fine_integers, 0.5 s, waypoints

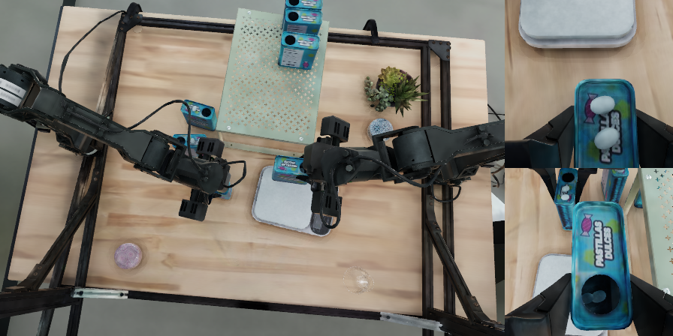R -65 -78 232, 7 63 -78, 100 -8 2, 36. L -96 105 91, -7 -49 -87, -99 16 -1, 35. Camera -238 21 1010, 21 1 -98, 8 -100 1
-6519,-7781,23249,-19055,-17825,-6990,3585,-9585,10450,9137,17606,-20667,4743,3521

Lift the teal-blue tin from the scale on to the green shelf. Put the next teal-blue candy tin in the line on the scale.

119,-7382,26546,-19020,-17828,-7030,2376,-10495,5200,11586,18413,-20023,5024,2430
